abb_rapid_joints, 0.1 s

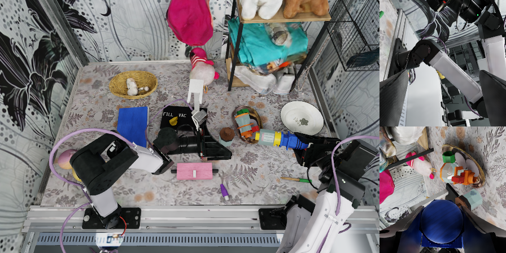R joints -39 31 33 -42 -33 69, 215 -323 180, 84 3 -54, -54 4 -84, 42. L joints -49 104 35 79 41 -82, 168 -88 188, 1 -99 12, -28 11 95, 84. Camera -117 6 852, 50 3 -86, 1 -100 -3
T_ROB_R: MoveAbsJ [-38.7,30.9,33.0,-42.4,-33.2,68.9], vmax, fine, tool0;
T_ROB_R: g_MoveTo 42.1;
T_ROB_L: MoveAbsJ [-48.7,103.6,35.4,79.1,40.8,-82.0], vmax, fine, tool0;
T_ROB_L: g_MoveTo 83.9;

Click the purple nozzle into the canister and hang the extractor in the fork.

T_ROB_R: MoveAbsJ [-38.6,31.5,35.4,-45.0,-32.5,70.0], vmax, fine, tool0;
T_ROB_R: g_MoveTo 0.0;
T_ROB_L: MoveAbsJ [-49.5,94.5,35.4,53.5,40.9,-59.3], vmax, fine, tool0;
T_ROB_L: g_MoveTo 84.0;
